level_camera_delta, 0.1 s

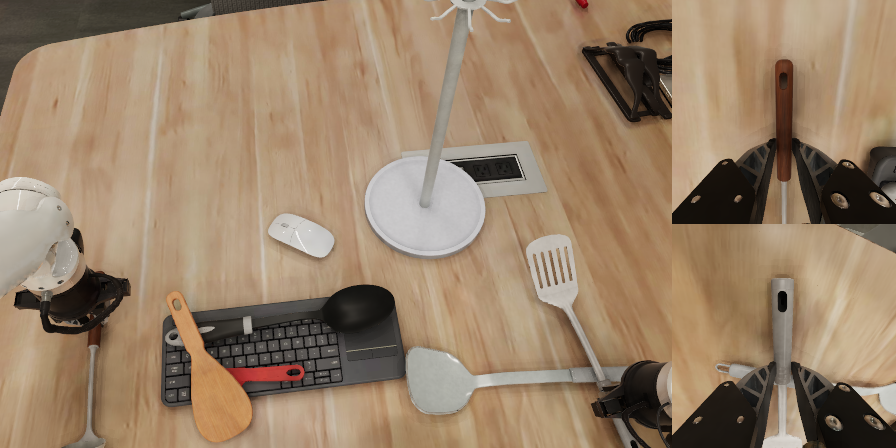R 380 773 228, -9 96 25, -97 -2 -26, 19. L -363 781 333, -1 100 0, 99 1 16, 18. Camera 800, 0 84 55, 100 0 0

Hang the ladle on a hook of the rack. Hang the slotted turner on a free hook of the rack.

R500500500500500500481 L499472501500500500482
